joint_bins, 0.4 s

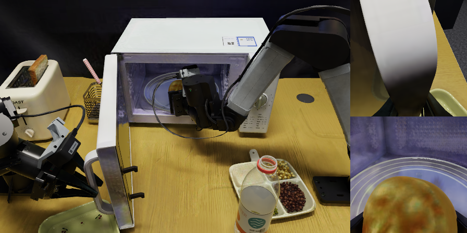R joints 69 122 56 51 48 10, 291 19 97, 92 35 -18, 36 -93 3, 66. L joints -138 36 18 -17 -36 -23, -101 172 136, -8 -88 -47, -100 10 -1, 23. Camera -429 -9 549, 80 6 -60, 5 -100 -3

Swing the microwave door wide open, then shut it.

125 123 139 85 120 144 167 128 128 128 128 128 128 0
